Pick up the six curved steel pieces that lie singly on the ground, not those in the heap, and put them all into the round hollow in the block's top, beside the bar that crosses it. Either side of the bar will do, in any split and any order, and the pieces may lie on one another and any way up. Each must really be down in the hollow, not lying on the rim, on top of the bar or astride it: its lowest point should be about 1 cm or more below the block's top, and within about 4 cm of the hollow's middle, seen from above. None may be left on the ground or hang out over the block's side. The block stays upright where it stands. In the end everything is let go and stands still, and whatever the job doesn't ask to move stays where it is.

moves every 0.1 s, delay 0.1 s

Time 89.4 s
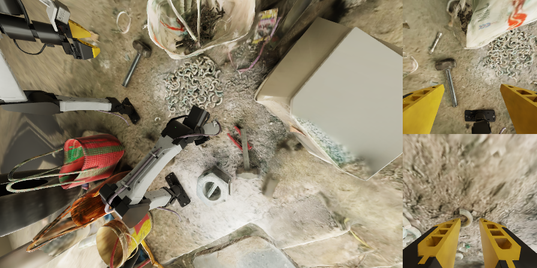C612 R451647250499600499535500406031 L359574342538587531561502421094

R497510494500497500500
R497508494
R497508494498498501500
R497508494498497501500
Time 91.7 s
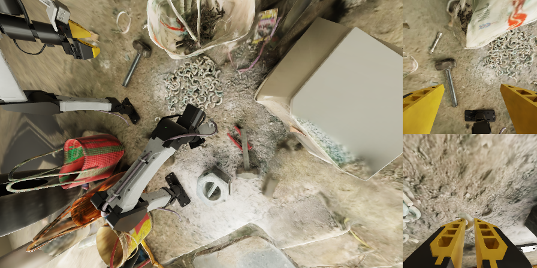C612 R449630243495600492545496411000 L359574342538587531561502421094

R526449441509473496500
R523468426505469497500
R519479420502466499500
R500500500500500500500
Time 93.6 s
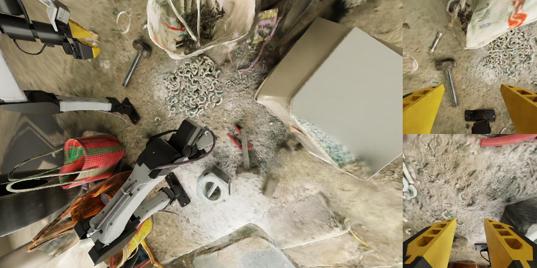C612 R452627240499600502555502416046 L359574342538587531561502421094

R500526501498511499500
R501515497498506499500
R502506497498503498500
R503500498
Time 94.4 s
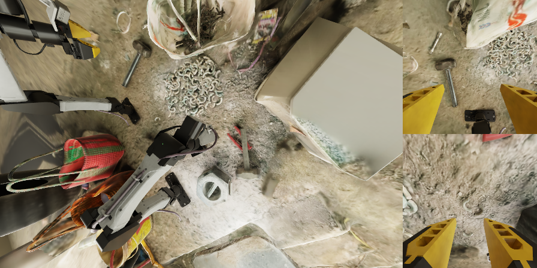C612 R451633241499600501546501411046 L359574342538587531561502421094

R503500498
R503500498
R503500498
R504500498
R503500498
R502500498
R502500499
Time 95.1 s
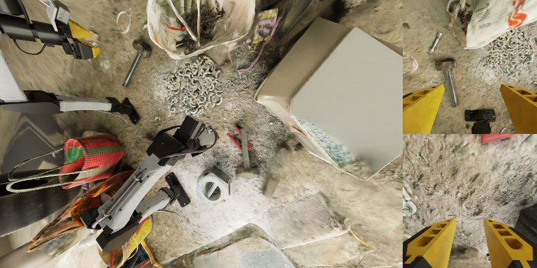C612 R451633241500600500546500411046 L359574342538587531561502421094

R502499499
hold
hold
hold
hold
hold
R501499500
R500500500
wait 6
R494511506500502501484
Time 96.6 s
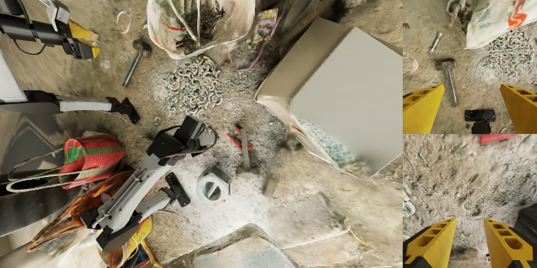C612 R452633240501600500546499411046 L359574342538587531561502421094

R489523512499503502484
R487532511498506503493
R487536507498509503500
R492529502499508502500
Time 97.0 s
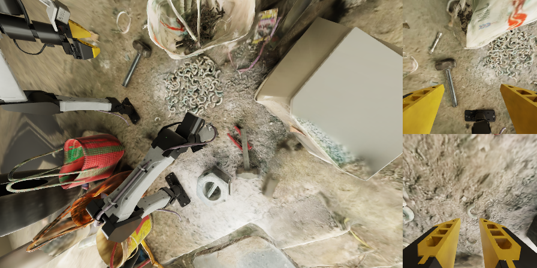C612 R449642244501600499543499410031 L359574342538587531561502421094

R495523500499506502500
R497516499499504502500
R497514499
R496511497
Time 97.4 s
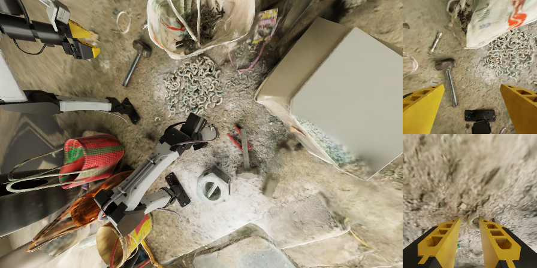C612 R448647244500600499539499408031 L359574342538587531561502421094

R495513494
R495513494
R495513494
R495513495498500503500
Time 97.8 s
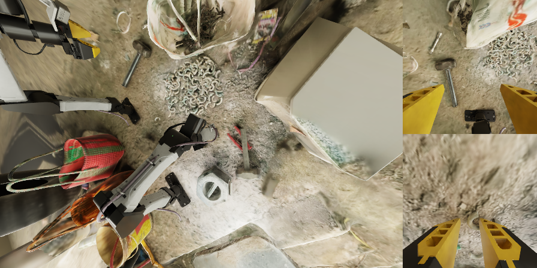C612 R448648244501600501539500408031 L359574342538587531561502421094

R495513495498500503500
R495513495498500503500
R495513494497500503500
R495513495497500503500
R495513495497500503500
R496509495497500503500
R497505495497500503500
R497505495498500503470
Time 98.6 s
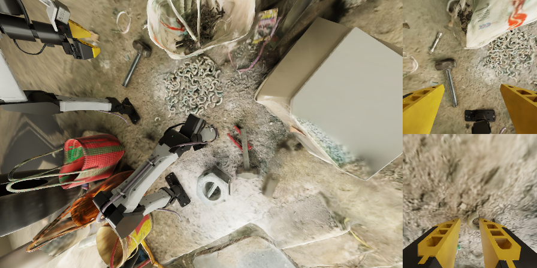C612 R448648244501600501539500408031 L359574342538587531561502421094

R497505496498500503470
R498505496498500502490
R497505496498500502489
R497505496498500502489
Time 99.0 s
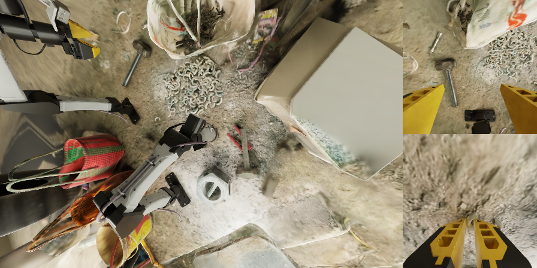C612 R448648244501600501539500408012 L359574342538587531561502421094

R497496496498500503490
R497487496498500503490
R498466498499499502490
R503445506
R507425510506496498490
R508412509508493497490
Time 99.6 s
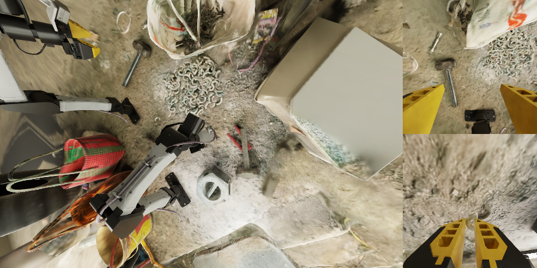C612 R446637240496600492539494408001 L359574342538587531561502421094

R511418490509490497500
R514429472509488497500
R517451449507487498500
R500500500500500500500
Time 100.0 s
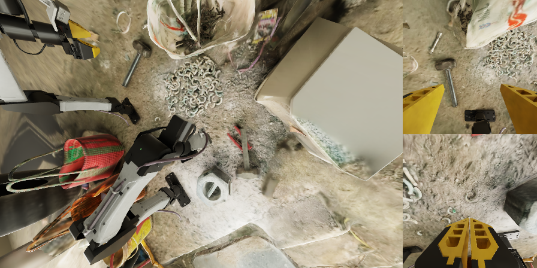C612 R450616232498600496546498411000 L359574342538587531561502421094

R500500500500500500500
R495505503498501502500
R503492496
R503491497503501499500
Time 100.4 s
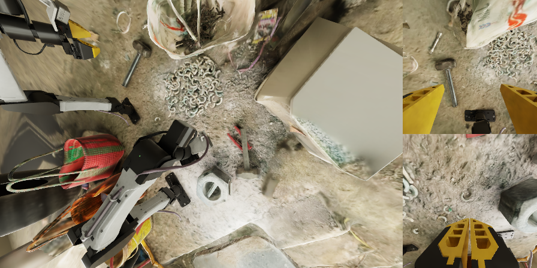C612 R449618233498600494547495412000 L359574342538587531561502421094

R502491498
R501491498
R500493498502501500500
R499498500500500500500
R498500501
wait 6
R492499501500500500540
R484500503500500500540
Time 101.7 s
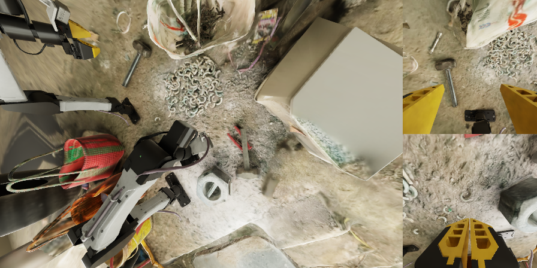C612 R449618233498600493546495412017 L359574342538587531561502421094

R467500508501497500529
R454498512502495500507
R442499517505488499500
R436501520507483499500
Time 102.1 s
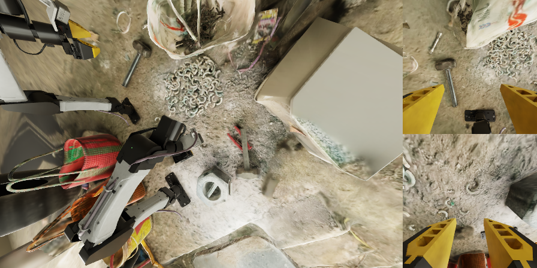C612 R432621237499600492557494418046 L359574342538587531561502421094

R440511518506481500500
R447520515506482501500
R466528509504487502500
R479531504502491502500
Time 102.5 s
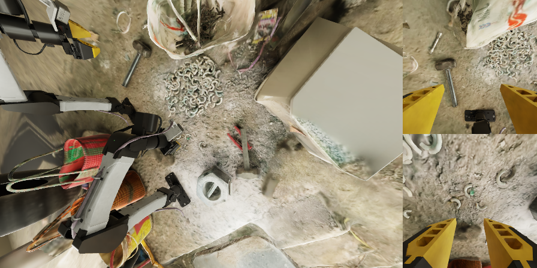C612 R416628242501600497572497431046 L359574342538587531561502421094

R490526501501495502500
R494522500500497502500
R496514500499498502500
R496507500
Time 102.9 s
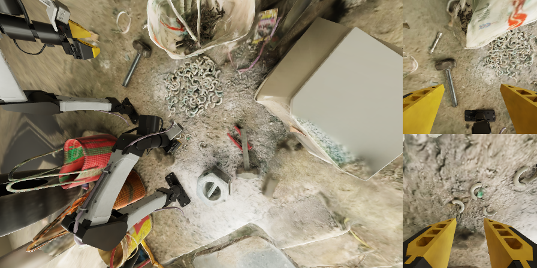C612 R415635242501600498573498432046 L359574342538587531561502421094

R497503501
R497502502
R497502502
R497502502
R497502502
R497502502
R497501502
R497501501
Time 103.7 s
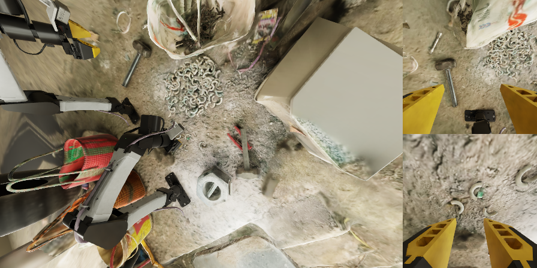C612 R415636242501600498573498432046 L359574342538587531561502421094

R498500501
hold
hold
hold
R494506502501498500484
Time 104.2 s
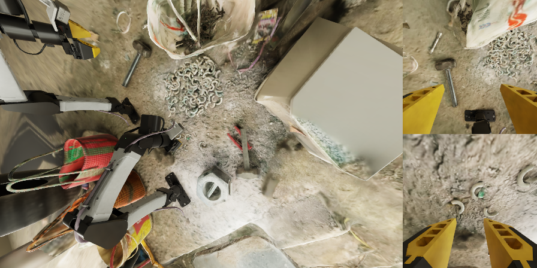C612 R414636242500600499574499433042 L359574342538587531561502421094

R490513503501498500484
R487523501499497500493
R487530500498498500500
R492528498
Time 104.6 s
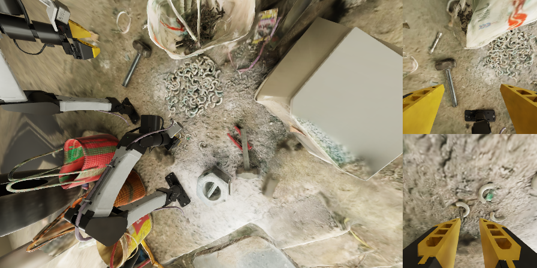C612 R410644244500600500577500437031 L359574342538587531561502421094

R496524496
R500517497
R501513497
R500510495
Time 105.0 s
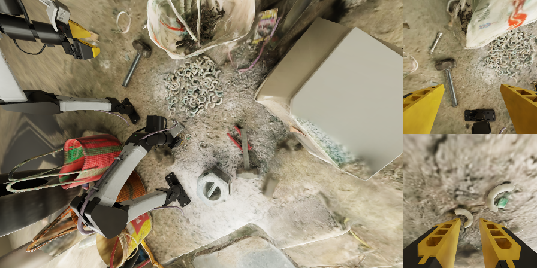C612 R409649244500600499578500437031 L359574342538587531561502421094

R500509493
R500508493
R500508493
R500508493497502500500
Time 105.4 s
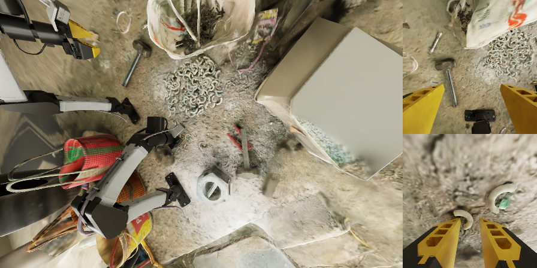C612 R409649244500600501578501437031 L359574342538587531561502421094

R500508493497502500500
R500508493497502500500
R500508493497502500500
R500508493497502500500
R500508493497502500500
R500506495497502500500
R500504497497502500500
R500504497498502500495
R500504497498502500495
R499504497498502500492
R499504498498502500492
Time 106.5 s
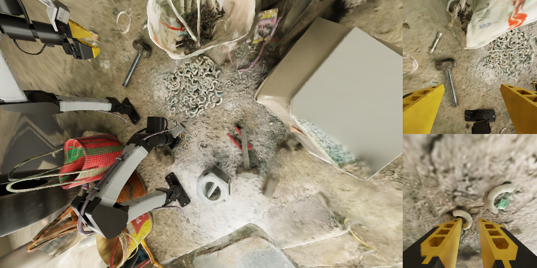C612 R410649243501600500577499437022 L359574342538587531561502421094

R499504498498502501492
R499503498498502501492
R499503498498502501492
R499504498498502501494
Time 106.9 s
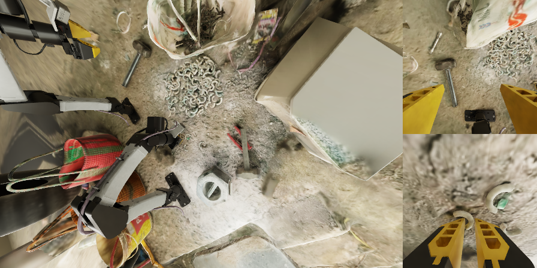C612 R410649243501600500577499437014 L359574342538587531561502421094

R499504498498502501494
R499504498498502501495
R499503498498502501506
R499504498
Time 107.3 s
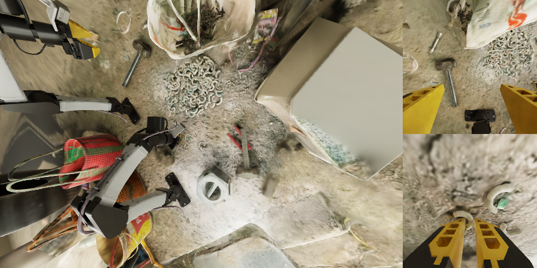C612 R410649243501600500577499437014 L359574342538587531561502421094

R499503499
R499503498
R499503499
R499503499
R499503499
R499503499
R499503499
R499500499
R500497500
R500493501
R500489502
R500489503
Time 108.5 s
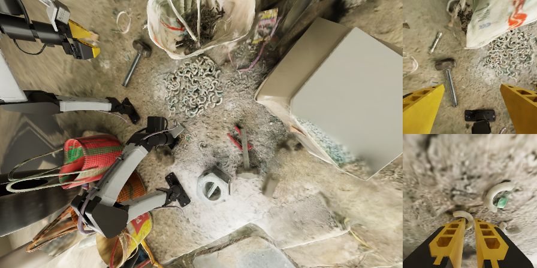C612 R409649242500600497577498437014 L359574342538587531561502421094

R501490508503501500500
R502491509504501500500
R502491509503501500500
R502491509503501500500
R502491509503501499500
R502491509503501499500
R502491508503501499500
R502491508503501500500
R502491508503501500500
R502491508503501500500
R502491508503501499500
R502491508503501499500
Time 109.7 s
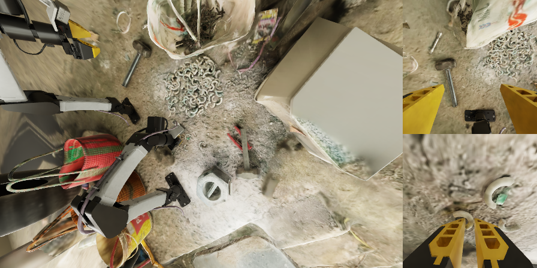C612 R409649242500600497577498437014 L359574342538587531561502421094

R502492507503501499500
R501493506503501500500
R501493506
R501493506
R502493506
R502493506
R501493506
R501493506
R501493506
R501493505
R501494505
R501494505
R501484505
R501474505
R503453505503502499500
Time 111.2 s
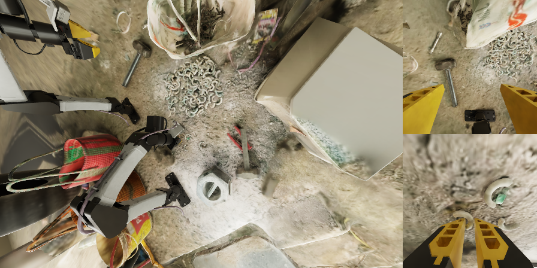C612 R409645241499600494577496437014 L359574342538587531561502421094

R505435505505503499500
R516428494507504499500
R527431482508504499500
R542449464506505499500
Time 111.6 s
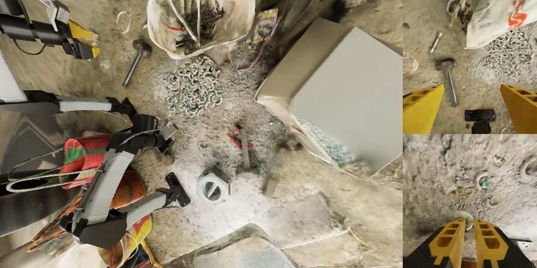C612 R412626237499600494575497434014 L359574342538587531561502421094

R550465456505504499500
R553479447503502499500
R552490438500500500500
R550493436500498500500
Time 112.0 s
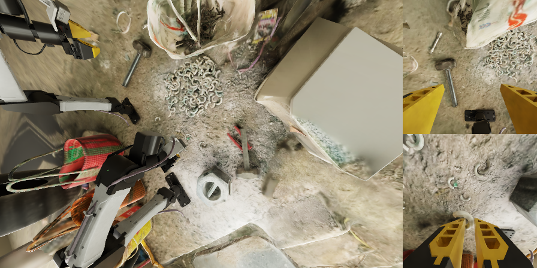C612 R433616219499600500565500424014 L359574342538587531561502421094

R549493436500497500500
R548493437500496500500
R548494437499495500500
R546495440499493500500
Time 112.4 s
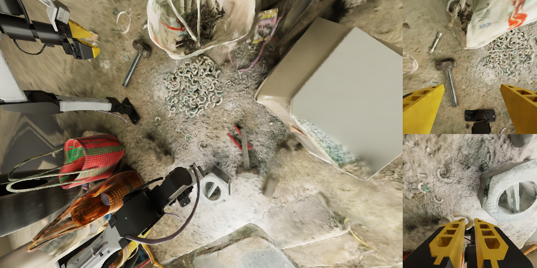C612 R451614197499600500559500419014 L359574342538587531561502421094

R546494444500492499500
R542500456500491499500
R537507465500491499500
R525513481499491499500
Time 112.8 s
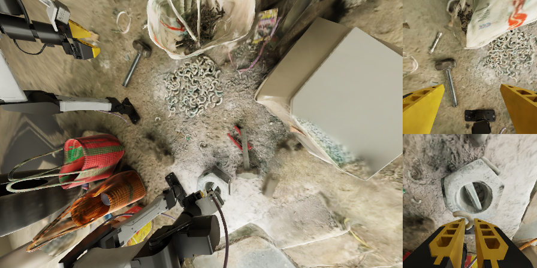C612 R463615183497600500559501419014 L359574342538587531561502421094

R517515492500493498500
R508509497500495499500
R501507496499497501500
R498506496
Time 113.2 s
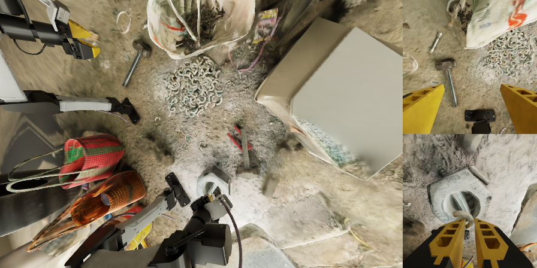C612 R468617182500600500563500423014 L359574342538587531561502421094

R497505497
R497505497
R497505497
R497505497
R498505497
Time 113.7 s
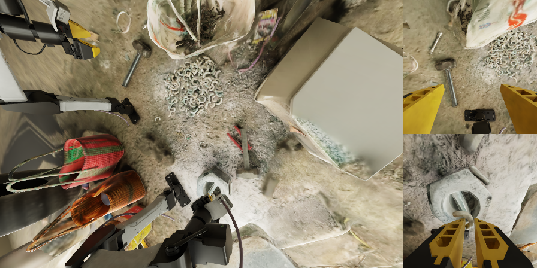C612 R467618182499600500564501423014 L359574342538587531561502421094

R498503497
R499502497
R500502498
R500502498
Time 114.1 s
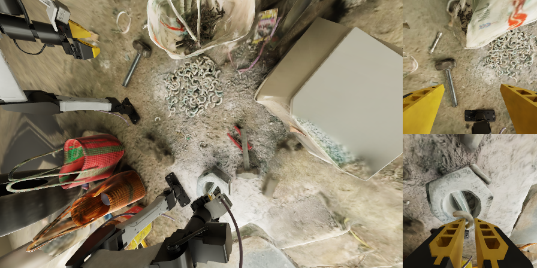C612 R467618182499600500564501423014 L359574342538587531561502421094

R500502498
R500502498
R500502498
R499501498
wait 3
R500507499500503500500
R500514500500507500500
R499517500500509500500
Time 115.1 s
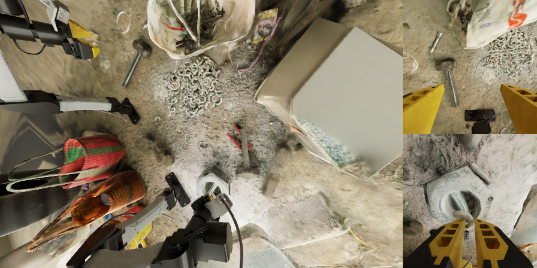C612 R467622182499600500563501422014 L359574342538587531561502421094

R498517500500511501500
R499514500500509501500
R499512500500506501500
R500507500500504500500
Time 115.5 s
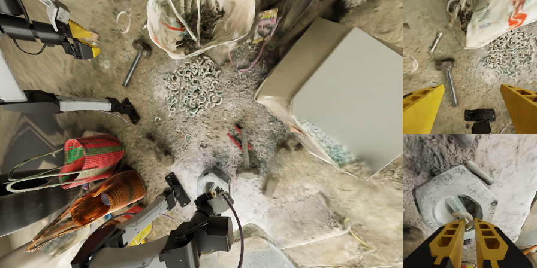C612 R467626182499600500558501419014 L359574342538587531561502421094

R499503500500503500500
hold
hold
R500500500500503500514
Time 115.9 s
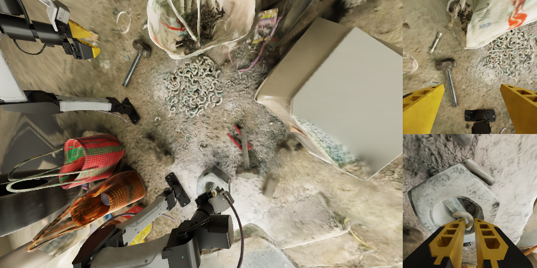C612 R467627182498600500558501418016 L359574342538587531561502421094

R500500500500503500506
hold
R501500498
hold
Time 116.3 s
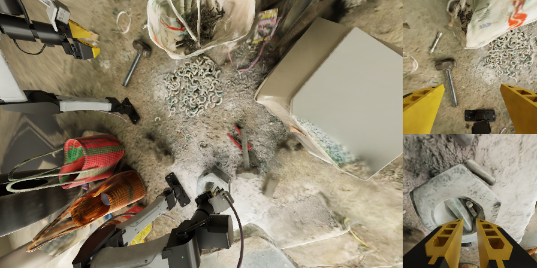C612 R467627182498600501556501417020 L359574342538587531561502421094

hold
hold
hold
hold
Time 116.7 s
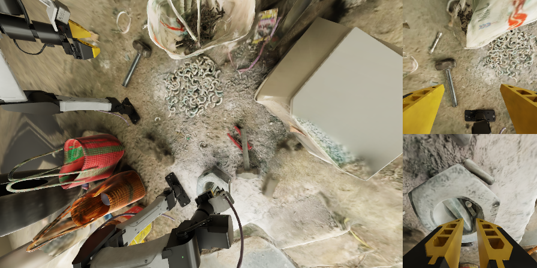C612 R467627182498600500556501417020 L359574342538587531561502421094

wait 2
R500490500
R500480500
R492464511
R487451523501500496500
R471460542502501494527
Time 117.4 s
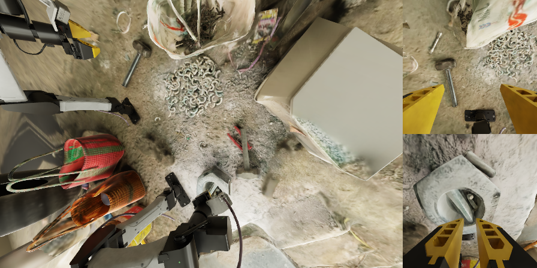C612 R461619185495600498557501418026 L359574342538587531561502421094

R460473554503502493527
R448487559502505496513
R442496556501509499500
R439502554501511501500
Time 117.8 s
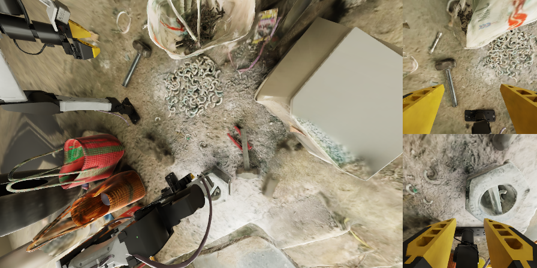C612 R448614203500600499561499421046 L359574342538587531561502421094

R439502553501513501500
R440502554501513501500
R441503555501514501500
R443501560502514500500
